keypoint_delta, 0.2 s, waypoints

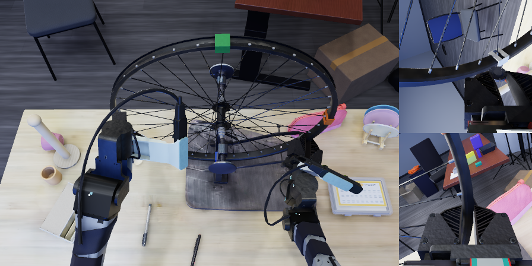R 296 857 451, 29 -2 96, 88 40 -26, 18. L -214 701 410, -18 50 85, -2 86 -51, 28. Camera 1117, -2 88 48, 100 3 0

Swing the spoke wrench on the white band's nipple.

R499498498506502497498498499 L499502499500495503500506497
